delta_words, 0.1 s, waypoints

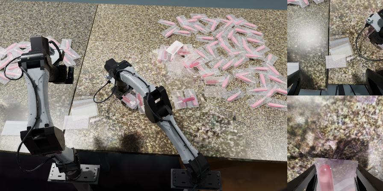R -100 1085 779, 2 99 16, 72 -12 69, 55. L -335 797 653, 1 89 46, 100 0 -3, 98. Camera 1102, 0 81 58, 100 0 0

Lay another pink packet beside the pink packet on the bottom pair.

R right 4 up 49 away 1 tipaway 4 tipleft 3 close 6 L right 0 tipaway 0
